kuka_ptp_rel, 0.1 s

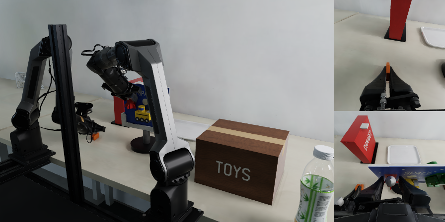R joints 70 112 -89 -46 59 84, 290 76 201, 71 6 -70, 9 -100 1, 42. L joints -52 113 -9 -64 -58 -9, 253 250 40, 80 24 -55, 28 -96 -1, 7. Camera -507 -614 491, 79 52 -31, 55 -84 0

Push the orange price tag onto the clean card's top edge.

R: PTP_REL {A1 0.64, A2 -1.33, A3 -1.71, A4 1.25, A5 2.61, A6 -2.27}
R: GRIP(41.6)
L: PTP_REL {A1 0.82, A2 -7.73, A3 -0.13, A4 -3.60, A5 3.01, A6 7.79}
L: GRIP(0.0)
